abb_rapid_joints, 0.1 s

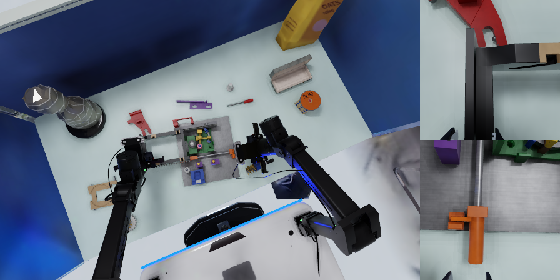R joints 7 95 62 -42 -25 -70, 330 -194 69, 19 43 -88, 97 -21 11, 22. L joints -17 109 74 -20 -1 -5, 458 160 59, 53 -15 -83, -23 -97 3, 27. Camera 284 -35 968, 14 -6 -99, -37 -93 0
T_ROB_R: MoveAbsJ [6.9,94.6,61.6,-41.8,-24.6,-70.2], vmax, fine, tool0;
T_ROB_R: g_MoveTo 22.5;
T_ROB_L: MoveAbsJ [-16.6,109.3,74.1,-19.9,-1.5,-4.9], vmax, fine, tool0;
T_ROB_L: g_MoveTo 26.6;

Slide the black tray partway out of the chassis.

T_ROB_R: g_MoveTo 23.2;
T_ROB_L: MoveAbsJ [-17.5,108.9,74.4,-20.5,-2.6,-5.6], vmax, fine, tool0;
T_ROB_L: g_MoveTo 26.3;
